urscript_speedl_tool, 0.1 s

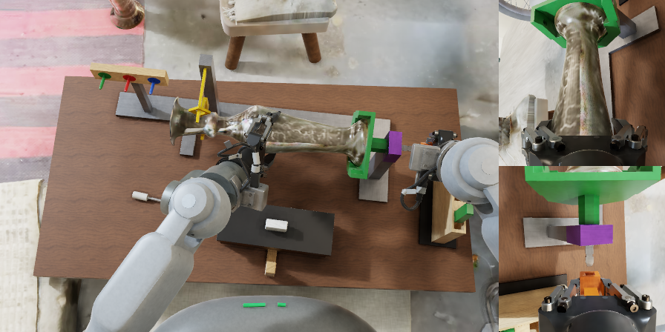R 352 979 349, 9 90 43, 10 -43 89, 28. L 54 980 387, 45 59 67, -6 77 -64, 87. Camera 1289, 0 95 31, 100 0 0

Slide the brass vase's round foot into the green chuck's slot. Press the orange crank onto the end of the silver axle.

speedl(in_tool([0.002, 0.004, 0.002, 0.00, 0.00, 0.00]), a=5) # right
rq_move(255) # right
speedl(in_tool([0.000, 0.000, 0.000, 0.00, 0.00, 0.00]), a=5) # left
rq_move(132) # left
